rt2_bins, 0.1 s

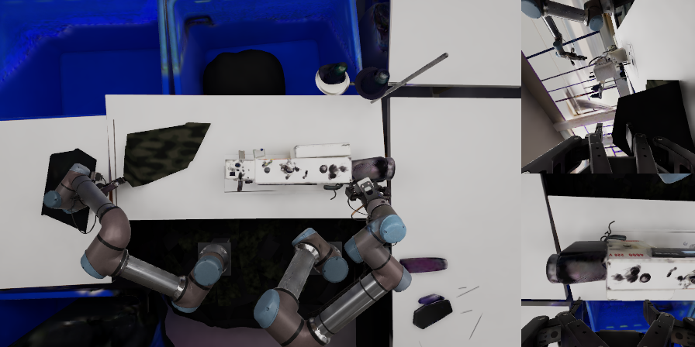R 374 -337 409, 45 3 -89, -1 100 3, 87. L 396 673 123, 40 -90 16, 31 -3 -95, 37. Camera 400 56 1696, 1 -1 -100, -1 -100 1

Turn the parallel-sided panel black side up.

0 128 128 128 128 128 128 1 125 135 124 136 132 128 145
